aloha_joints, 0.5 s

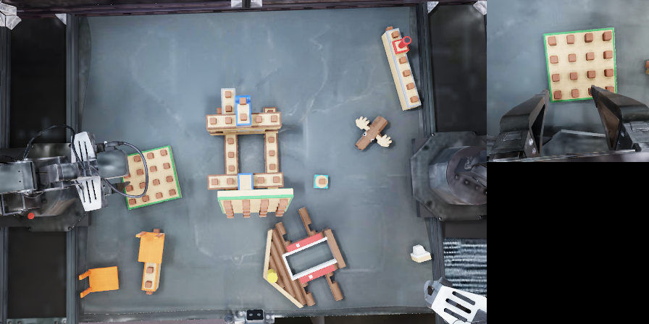R joints 60 -19 28 0 80 1, -218 -344 189, -1 0 -100, -51 -86 1, 57. L joints 9 -46 70 1 40 -3, 36 286 79, 8 -42 -90, -98 -18 0, 56. Camera -8 15 856, 7 1 -100, -3 -100 -1
[0.156, -0.809, 1.230, 0.024, 0.695, -0.052, 0.87, 1.044, -0.337, 0.490, -0.005, 1.396, 0.026, 0.88]

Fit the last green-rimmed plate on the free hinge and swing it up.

[0.195, -0.692, 1.258, 0.011, 0.575, -0.037, 0.88, 1.044, -0.337, 0.490, -0.005, 1.396, 0.026, 0.89]
